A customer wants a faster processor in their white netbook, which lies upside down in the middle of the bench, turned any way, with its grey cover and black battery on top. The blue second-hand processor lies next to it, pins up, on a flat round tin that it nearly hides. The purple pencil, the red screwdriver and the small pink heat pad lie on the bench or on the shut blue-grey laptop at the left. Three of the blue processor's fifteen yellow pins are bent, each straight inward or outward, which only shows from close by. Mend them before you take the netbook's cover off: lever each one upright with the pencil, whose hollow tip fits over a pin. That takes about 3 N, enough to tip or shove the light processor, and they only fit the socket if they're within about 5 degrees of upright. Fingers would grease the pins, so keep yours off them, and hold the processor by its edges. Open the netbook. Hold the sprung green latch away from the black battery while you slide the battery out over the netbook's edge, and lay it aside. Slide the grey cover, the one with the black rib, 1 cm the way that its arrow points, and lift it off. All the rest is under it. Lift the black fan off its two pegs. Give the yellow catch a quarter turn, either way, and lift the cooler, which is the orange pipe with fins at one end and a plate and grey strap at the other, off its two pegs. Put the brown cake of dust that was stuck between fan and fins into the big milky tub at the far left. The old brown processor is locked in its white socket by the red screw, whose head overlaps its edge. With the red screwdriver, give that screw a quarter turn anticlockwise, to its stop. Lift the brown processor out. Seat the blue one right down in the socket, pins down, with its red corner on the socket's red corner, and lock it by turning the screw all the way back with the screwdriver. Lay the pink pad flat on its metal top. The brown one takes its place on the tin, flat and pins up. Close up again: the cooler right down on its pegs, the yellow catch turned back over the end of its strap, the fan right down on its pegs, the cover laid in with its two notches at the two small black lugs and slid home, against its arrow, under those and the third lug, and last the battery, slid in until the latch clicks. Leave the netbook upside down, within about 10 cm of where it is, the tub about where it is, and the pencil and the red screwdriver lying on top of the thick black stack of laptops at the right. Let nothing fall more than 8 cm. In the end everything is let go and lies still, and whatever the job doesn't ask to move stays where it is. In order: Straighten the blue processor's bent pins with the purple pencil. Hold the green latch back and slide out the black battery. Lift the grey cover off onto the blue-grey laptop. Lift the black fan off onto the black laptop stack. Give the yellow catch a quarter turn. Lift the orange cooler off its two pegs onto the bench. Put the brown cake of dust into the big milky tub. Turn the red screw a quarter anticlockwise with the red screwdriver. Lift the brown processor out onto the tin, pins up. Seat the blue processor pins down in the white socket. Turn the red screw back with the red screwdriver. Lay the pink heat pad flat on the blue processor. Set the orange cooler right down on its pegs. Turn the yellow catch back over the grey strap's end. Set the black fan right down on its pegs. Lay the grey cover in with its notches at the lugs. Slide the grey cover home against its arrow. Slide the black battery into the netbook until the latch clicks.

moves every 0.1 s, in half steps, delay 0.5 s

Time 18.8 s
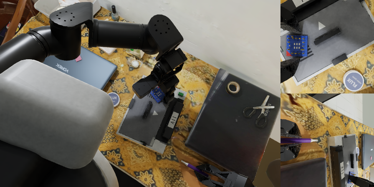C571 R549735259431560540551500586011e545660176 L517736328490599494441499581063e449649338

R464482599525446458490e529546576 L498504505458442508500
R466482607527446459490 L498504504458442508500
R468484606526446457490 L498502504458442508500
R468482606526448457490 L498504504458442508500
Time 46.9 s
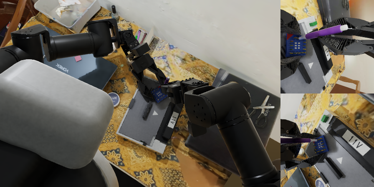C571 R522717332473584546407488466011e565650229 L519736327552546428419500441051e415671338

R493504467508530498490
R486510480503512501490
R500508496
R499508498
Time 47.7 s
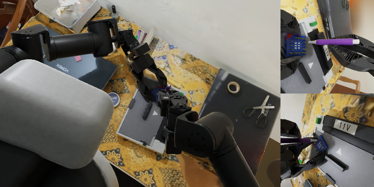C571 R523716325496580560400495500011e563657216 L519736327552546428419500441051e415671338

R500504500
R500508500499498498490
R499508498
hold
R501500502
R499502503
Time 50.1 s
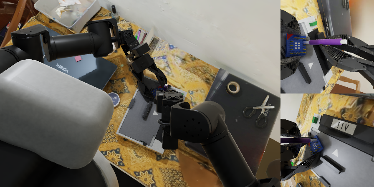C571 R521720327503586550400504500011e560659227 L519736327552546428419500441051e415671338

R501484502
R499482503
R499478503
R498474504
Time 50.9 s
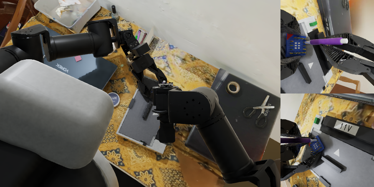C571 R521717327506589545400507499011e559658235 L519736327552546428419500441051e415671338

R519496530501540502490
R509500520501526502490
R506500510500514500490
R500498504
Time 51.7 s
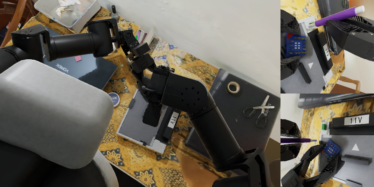C571 R527712336523588541407508536011e555660241 L519736327552546428419500441051e415671338

R518498471494518522490
R538500449490530535490
R542500437489540545490
R551500428486544549490
R548500427486544552490e531472413
R554500426485546550490e529466413
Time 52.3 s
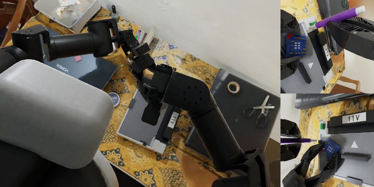C571 R528712333518591537409501542011e556660238 L519736327552546428419500441051e415671338

R556500425484546548490
R552502425485546550490 L498474501
R552502425486548552490 L497448502
R553502424485548550490 L460434518501494497490
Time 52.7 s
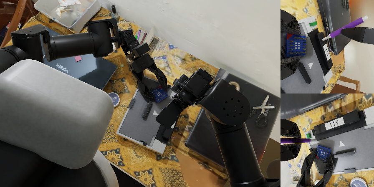C571 R537712317489596525434474571011e562657221 L519736327552546428419500441051e415671338

R553504424483546551490 L427430534501488493490
R552504425483544551490 L389456551500480496490
R553506424483546551490 L376476554500474496490
R552504425483546551490 L371486552500474496490e364470471
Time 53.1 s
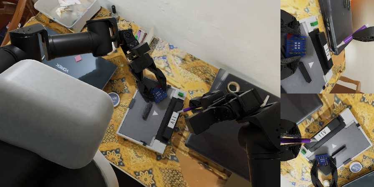C571 R547711302461589523474465590011e565651206 L516732328552548429420498440051e406669339

R552506422483546551490e485500458 L371486552499474498490e377464466
R548540427485540543490e478526478 L376486556498472497490
R544574431488534536490 L375486559500472496490
R523592455494518522490 L401522544501482497490
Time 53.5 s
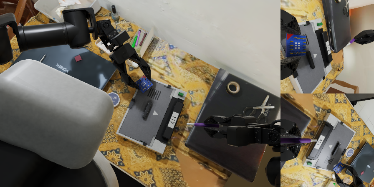C571 R555710289440574530512471595011e564648196 L497727337562548438430499429051e386663340

R512596477497506506490 L428554531502490499490
R503568498 L470550512
R505540504 L498536501
R505514504500500500514 L514508497499500494516e513528490
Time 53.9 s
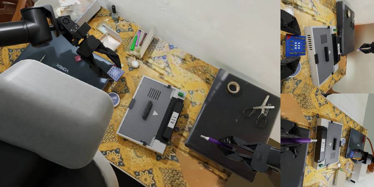C571 R566719274428555543546491589011e560652193 L467727350574548452446499416051e365656335

R501502502500500500513 L511496499498500497516e505516493
R501498502502500499511 L506496499499500498512
R501500502500500500505 L506494499499502498505
L508494498
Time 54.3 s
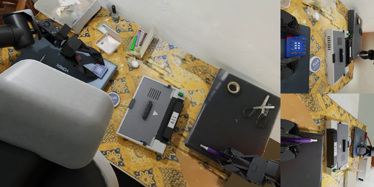C571 R566731272428554543547492588011e557661199 L460737353575548455449499414051e362656333

L506492499
L506492499
L506492499
L508492498
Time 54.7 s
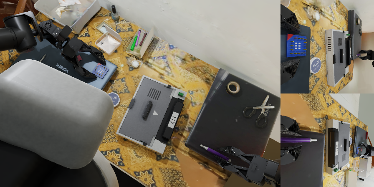C571 R566732272428554543547492588023e557662200 L460737353575548455449499414065e363658332

L508492498
L506494499
L506494499
L507494501
L507494501
L506494499
R497472502 L506494499
R493446504 L507494501
R471454518507478480500 L509466500
R448476534511458462500 L511438499
R440484543516448454500 L555426487505498502500
R446490542516446452500 L595434474509498508500
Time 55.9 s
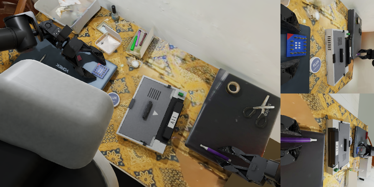C571 R566730273428554543547493588024e558660199 L460737353575548454449499414065e362658332

R448496543516444452509 L628446455512500514494
R449494545516444452509 L640466455514498520494
R448494546518444451511 L650470445514500520489e589568519
R447492544518444451507 L653470446515500519491e621578519
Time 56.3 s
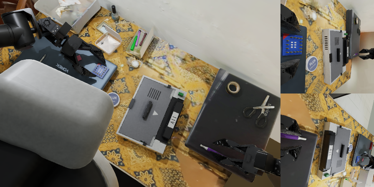C571 R559724278433568530522480595024e560655196 L463732353574551457451497413065e361654334

R444494543516444452509 L659466447514498517488
R445494545515444453507e491530544 L657466448513500518491
R445494545515444453509e489532550 L654470443514500520488
R443494546517444453506 L653476446515500522492
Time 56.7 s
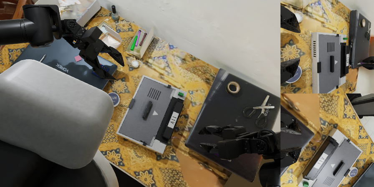C571 R549725286454587515474471592033e562655200 L486729345564568465454497411059e371656338

R446496542516446454507 L642480447512500521490
R448500538513450458505 L632482453513500518493e689464464
R464516525509466474500 L585502468509500511495
R478532510505484488500e501500513 L544522475
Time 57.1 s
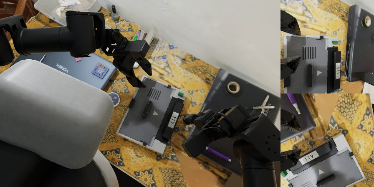C571 R539725295487599512427483566044e560660210 L517727336549584476459498409045e407666340

R494524501500494496500e506492503 L513520495
R498506497 L509502492
L511492491
L509490492
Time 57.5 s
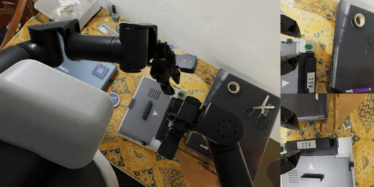C571 R531727302507598519409499541049e558663217 L537728329539590483461500408037e434664337

L508490493
L508490493
L509490492
L509490492
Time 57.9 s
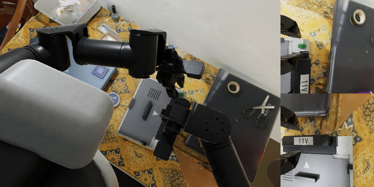C571 R530729302508598519408500539049e558663219 L538730329538591484461500408036e438664335

L508490493
L508490493
L508490493
L508490493
L508490493
L507492496
L505494497
L503496498
L503496498
L503496498
L503496498
L503498498
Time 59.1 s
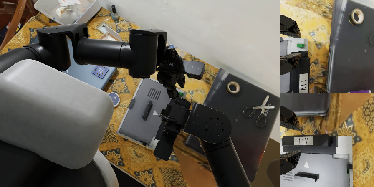C571 R530729302508598519408500539049e558663219 L538730328539591483460500408036e438664335

hold
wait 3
R499516503503502501500 L500514500
R499530503 L500528500
R498536497 L496536500
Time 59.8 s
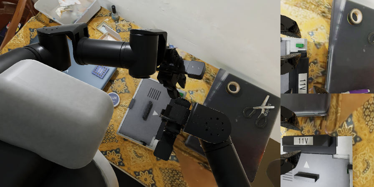C571 R530729302508598519408500539049e558664218 L539729328539590483460500408036e438664335

R498532497 L495536498
R496520498498500501468 L497524499499500503464
R496508498498500501468 L496512498499500503464e505494504
R497502499500500500476 L497504499501500502474
R498502501500500500487 L497502502501500502491
R498502501500500500487e506492503 L498502505501500502491
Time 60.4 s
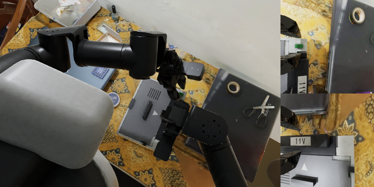C571 R531735302509598520408500540049e557665218 L539734328540590483460500408036e438665334

R500502500500500500487e506492503 L500502509501500502491
L501502511
L501502511
L500502509
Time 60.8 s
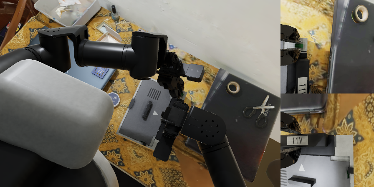C571 R530735302508598520408500540032e557665218 L539735328539590483460499408010e438664334

L498502505e498492508
L498502504e498492508
L498502505
L498502505
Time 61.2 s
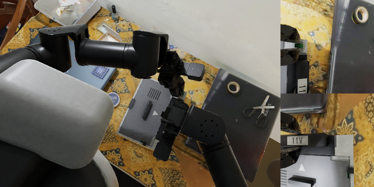C571 R530735302508598520408500540032e557664218 L540735330539591483460499408010e439663335

L498502504
L498502504
L498502504
L498502504
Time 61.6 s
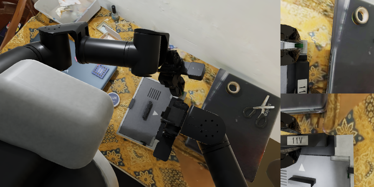C571 R530735302508598520408500540032e557664218 L540735330538591482460499408010e439663336

L498502504
L498502504
L499502503
L500502504
R501502497499500498490 L499502503
R504500495497500495490 L499502503
R509500492
R514500492
R517502490
R518502492
R520500491
R520500491
R522500490
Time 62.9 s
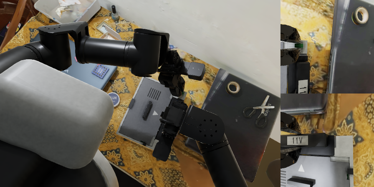C571 R531735302510598519408501540032e558664218 L540735330538591483460499408010e439663336

R520502491
R524502489500500500490
R525502488501500502490
R520502491
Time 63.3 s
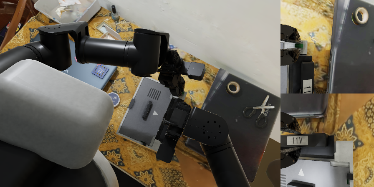C571 R534735300510598519408502540032e559662216 L540735330538591483460499408010e439663336

R509500495
hold
hold
hold
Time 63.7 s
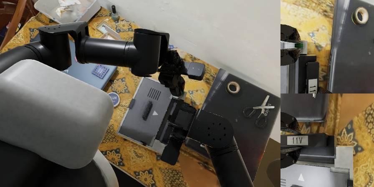C571 R537735299509598520408500539032e560661215 L540735330538591483460499408010e439663336

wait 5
R508484498 L494500494
R514466497501500502490 L492500486
R518428495 L493500488500500500515
R521398497 L497500495499500498515
R562410483504502500490 L499494498497500499513
R597438464505504497490 L499488494497502499506
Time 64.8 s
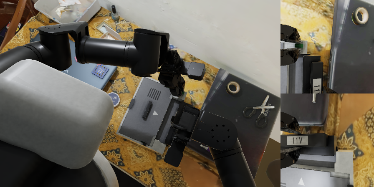C571 R539735298509598519409501540032e561659213 L540735330538591483460500408010e439663336

R621468450504506495490 L495466487497510499500
R622484447503506498490 L491444484497518499500
R625494441502508499490 L478452481502540499500e483442551
R622494440502508499490 L462474473504560500500e471436558
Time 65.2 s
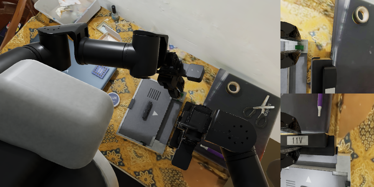C571 R545720294507598519408499539032e565651208 L539735329539591484461501408022e438663336

R622494440503508498490e496470461 L446492478505568502500
R622494443503506498490e497474470 L444494474504570502500
R596520455502506499490 L443494472504572502500
R572540469 L446494473505570502500
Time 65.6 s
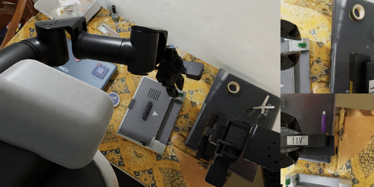C571 R569717281509598520409500542032e567640197 L536728327536591478448500415024e436658341

R527544487 L444496474506568503500
R506534503 L444494474504570502500
R494516510504500502515 L447492475504570502500e503496501
R497504506503500501515 L446492478504568502500e507502496
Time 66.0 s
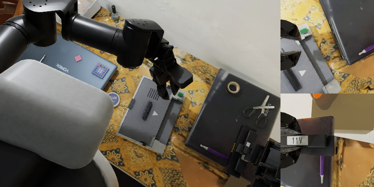C571 R594718269512597520411502546032e567634190 L526727322521592466413502451024e431648349

R499498507502500499512 L454494468501562502500
R497498506503500501505 L458498471501560502500
R495498507 L474512483501538502500
R497498506 L488528491501516502500
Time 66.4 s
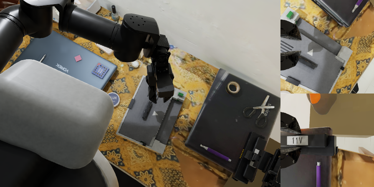C571 R597726267511597520411501547033e566635190 L514726318501594465400501500024e431643351

R497500506 L495520491498506501500
R497498506 L496506489e500514496
R497498506 L500496491
R497498506 L499496489
